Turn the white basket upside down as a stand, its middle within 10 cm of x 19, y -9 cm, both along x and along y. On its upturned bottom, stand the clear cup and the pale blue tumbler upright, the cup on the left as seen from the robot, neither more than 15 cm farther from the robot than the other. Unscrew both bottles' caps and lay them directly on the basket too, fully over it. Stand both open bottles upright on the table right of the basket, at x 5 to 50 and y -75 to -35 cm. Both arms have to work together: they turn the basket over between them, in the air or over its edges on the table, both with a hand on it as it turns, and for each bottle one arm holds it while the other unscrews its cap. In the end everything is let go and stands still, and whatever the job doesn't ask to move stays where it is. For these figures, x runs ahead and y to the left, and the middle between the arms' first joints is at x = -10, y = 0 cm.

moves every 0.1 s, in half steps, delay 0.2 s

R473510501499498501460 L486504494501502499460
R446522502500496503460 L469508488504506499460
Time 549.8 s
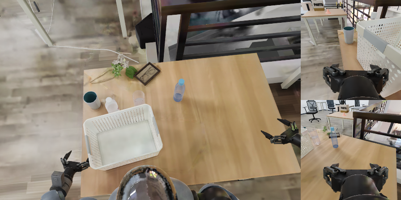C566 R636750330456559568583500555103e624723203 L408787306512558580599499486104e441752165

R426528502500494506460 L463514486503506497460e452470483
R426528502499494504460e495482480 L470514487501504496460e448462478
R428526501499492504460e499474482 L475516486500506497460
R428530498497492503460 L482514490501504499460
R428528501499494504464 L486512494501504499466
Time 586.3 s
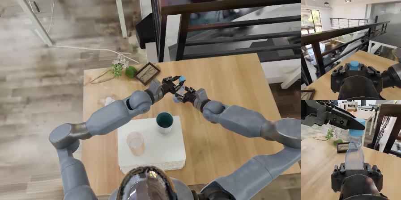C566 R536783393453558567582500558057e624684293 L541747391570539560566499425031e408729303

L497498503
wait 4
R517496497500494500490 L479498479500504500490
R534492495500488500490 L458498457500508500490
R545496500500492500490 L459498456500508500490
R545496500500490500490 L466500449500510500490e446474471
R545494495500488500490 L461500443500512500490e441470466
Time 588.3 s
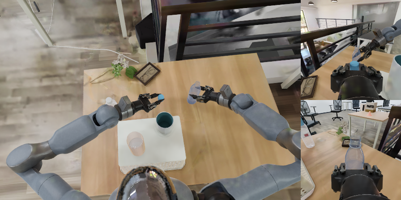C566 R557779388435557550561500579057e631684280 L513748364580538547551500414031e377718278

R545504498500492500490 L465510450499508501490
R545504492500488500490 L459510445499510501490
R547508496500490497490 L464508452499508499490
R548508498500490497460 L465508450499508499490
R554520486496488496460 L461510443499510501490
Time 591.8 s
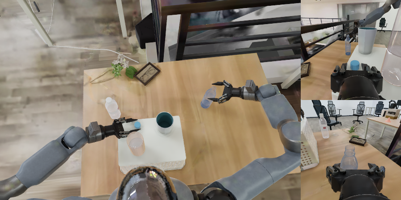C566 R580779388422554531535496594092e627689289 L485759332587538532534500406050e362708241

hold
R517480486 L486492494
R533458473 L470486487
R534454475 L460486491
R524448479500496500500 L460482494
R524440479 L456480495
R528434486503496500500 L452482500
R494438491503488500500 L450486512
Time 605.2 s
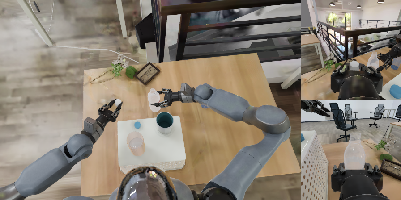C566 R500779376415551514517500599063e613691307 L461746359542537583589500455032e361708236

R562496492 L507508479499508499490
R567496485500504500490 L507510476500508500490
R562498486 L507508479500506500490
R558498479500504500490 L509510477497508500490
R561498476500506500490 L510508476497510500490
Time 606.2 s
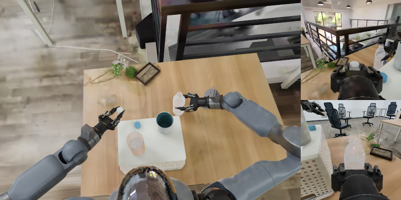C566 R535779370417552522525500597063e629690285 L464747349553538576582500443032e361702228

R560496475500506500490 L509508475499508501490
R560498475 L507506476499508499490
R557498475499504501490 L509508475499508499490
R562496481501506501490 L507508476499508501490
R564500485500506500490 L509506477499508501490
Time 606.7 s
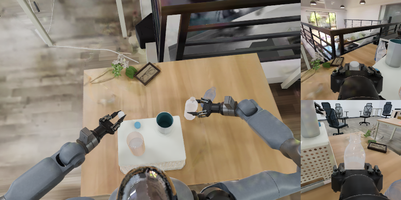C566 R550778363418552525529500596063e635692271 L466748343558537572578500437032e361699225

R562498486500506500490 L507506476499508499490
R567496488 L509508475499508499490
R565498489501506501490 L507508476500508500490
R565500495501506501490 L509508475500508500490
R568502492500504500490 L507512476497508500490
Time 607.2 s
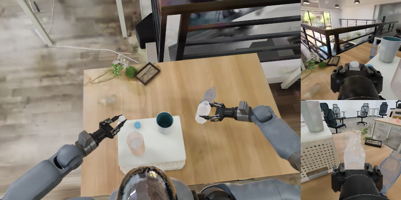C566 R567778358419552528533500594063e638694259 L468748338563537568573500432032e361696221

R568502495500506500490 L507512476497508500490
R555510496 L504518482500506500490
R541514499 L504524484499506499490
R531518497499502499490 L503524486
R521512499 L501516493
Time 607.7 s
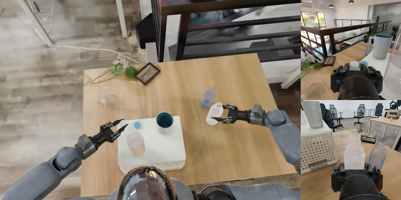C566 R582779356420551532537500593063e639695255 L469751333568537563568501427032e362694220

R507514499 L503518494
R500518500 L503522497
R499518499 L504522499
R500516500 L509516497
R499512501 L510512496
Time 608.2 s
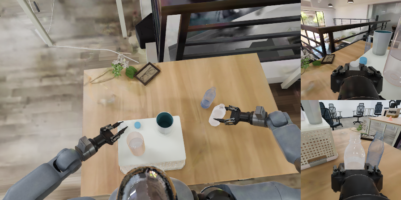C566 R586783356421552532537500593063e639694257 L469755332568538563568500427032e362694220

R499512501 L511514497
R500512500 L510514499
R500512500 L509514497
R499508501 L509510497
R499506499 L511506497
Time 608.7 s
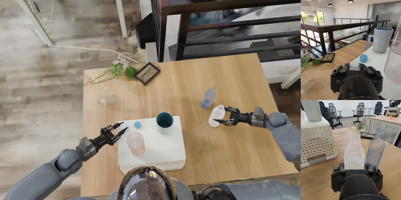C566 R586786356421552532537500593063e638694259 L468758332568538563568500427032e361695221

R500506497 L511502497
R500506497 L511502497
R500506497 L510502496
R500506497 L510502496
R500504497 L509502497
R500504497 L506500500
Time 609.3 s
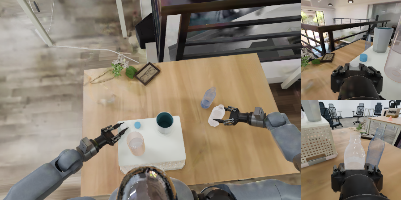C566 R586786356420551532538500593063e638694260 L469759332568538563568500427032e361695221

R500504497 L501500499
R500504497
R500504497
R500504497
R500504497
R500504497500500500536 L500500500500502500519
R500504497500500500536 L500500500500502500519
R500502497500500500531 L497500503501500501516
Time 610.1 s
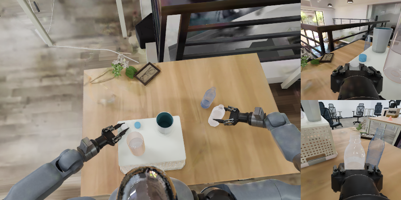C566 R586786356420551532538500593065e638694260 L470759331569538562567499426033e361696222

R499492504501500501513 L499500501501500501505
R499492504
R499494504
R500496503
hold
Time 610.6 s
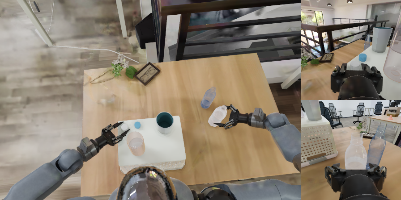C566 R586787356420552532538501593098e638694259 L470759331569538562567500426049e361695221

R517478494 L483486483
R534458486 L465474467
R545448486 L448472461
R544448488 L451470461
R540454489 L455474466
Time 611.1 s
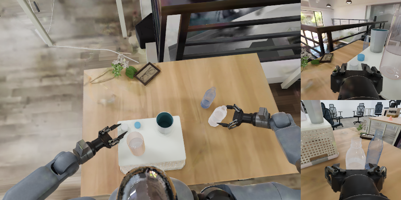C566 R590782353420551531537501593098e639695255 L466756327570537561566500425049e363689216

R524472493 L470484479
R520478495 L475488483
R520478492 L473486481
R523478495 L472488483
R517482494 L477490486
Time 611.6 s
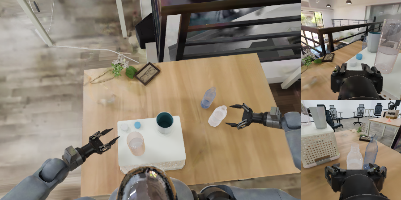C566 R597773351420551532537501593098e639697247 L458750320570537561566500425049e368677204

R513486496 L482492490
R511490497 L485494493
R511492497 L485494493e511476492
R510492496 L485494493e513476490
R510492496 L486496491
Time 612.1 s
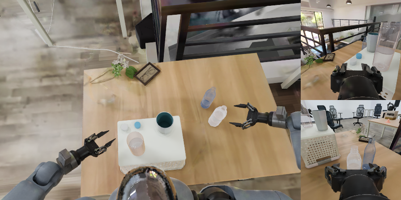C566 R601768350420551532537500593098e639698244 L454748317569537561566500425049e371671200

R510492496 L486496491
R507494499 L489498494
R504498499 L493500499
L494500500
L494500500
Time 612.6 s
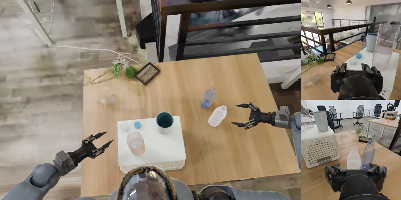C566 R603766349420551532537500593098e639698243 L453747315569537561566500425049e373668198

L494500500
L494500500
L494500500
hold
hold
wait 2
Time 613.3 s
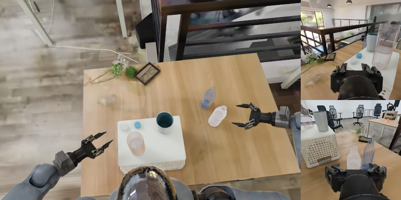C566 R603767349420551532538500593098e639698243 L452747315569538562567500425049e373668197

hold
hold
hold
hold
hold
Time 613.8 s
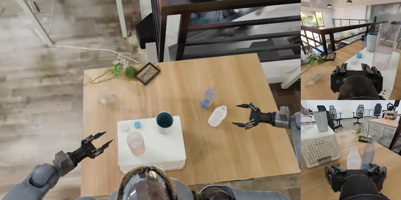C566 R603767349420551532538500593098e639698243 L452747315569538562567500426049e373668197

hold
hold
hold
hold
hold
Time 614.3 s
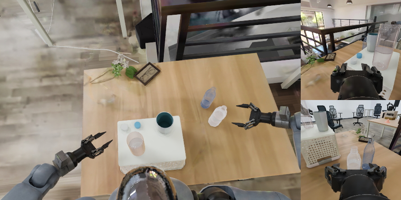C566 R603767349420551532538500593098e639698243 L452747315569538562567500426049e373668197

done
